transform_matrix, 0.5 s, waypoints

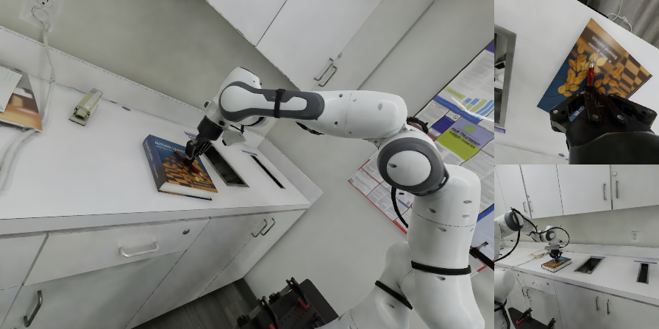R 673 198 57, 0 0 -100, -37 93 0, 11. Camera 167 750 404, 48 -83 -30, -59 -56 58
matrix: -0.928 -0.372 -0.002 0.673 -0.372 0.928 -0.004 0.198 0.003 -0.003 -1.000 0.057; gripper: 0.011

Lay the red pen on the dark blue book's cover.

matrix: -0.927 -0.374 -0.003 0.672 -0.374 0.927 0.000 0.197 0.003 0.001 -1.000 0.057; gripper: 0.035
